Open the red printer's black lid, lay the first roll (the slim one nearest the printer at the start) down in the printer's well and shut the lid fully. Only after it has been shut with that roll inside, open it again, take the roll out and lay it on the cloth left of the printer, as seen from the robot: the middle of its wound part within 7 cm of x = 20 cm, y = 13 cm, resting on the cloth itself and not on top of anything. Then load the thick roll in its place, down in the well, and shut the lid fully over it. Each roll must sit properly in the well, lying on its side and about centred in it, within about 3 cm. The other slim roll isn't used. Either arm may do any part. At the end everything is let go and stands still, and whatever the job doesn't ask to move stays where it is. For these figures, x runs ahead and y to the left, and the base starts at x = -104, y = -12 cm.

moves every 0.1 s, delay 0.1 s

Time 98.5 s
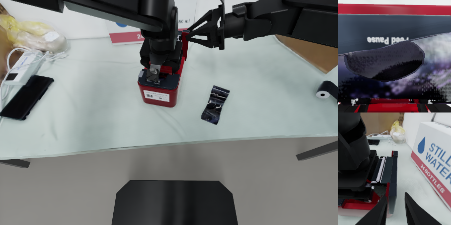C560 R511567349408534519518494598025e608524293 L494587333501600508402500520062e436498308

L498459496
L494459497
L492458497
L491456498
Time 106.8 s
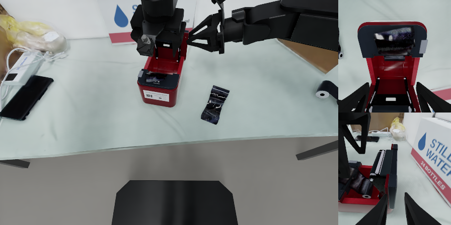C560 R511570349408535519518493598025e609525293 L493569331502600509402501521068e431486303

R495490503 L502509503
R495490502 L502508502
R494490501 L502507503
R494490501 L501508502
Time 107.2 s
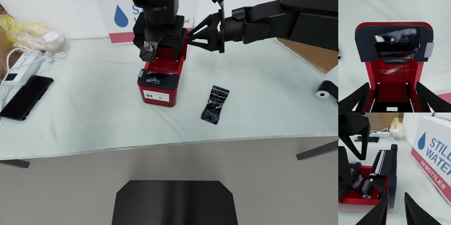C560 R511570349408535519518495598025e608524293 L493572331503600509402501521068e432489304

R494491501 L501509503
R495492501 L501509502
R498496500 L501507502
R500498500 L501503502
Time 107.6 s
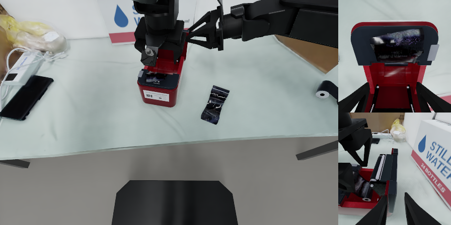C560 R510568349408535518517494598025e607524294 L493575331503600509402501521068e432491305

L500502503
L500501503
L500501503
L500501503
L501500502
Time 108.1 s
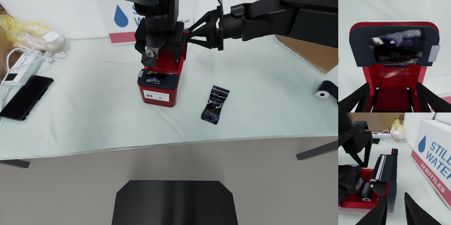C560 R510568349408535518517494598025e607524294 L493576331503600509402501521068e432491305

hold
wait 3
L499502501
L499505501
L499509501
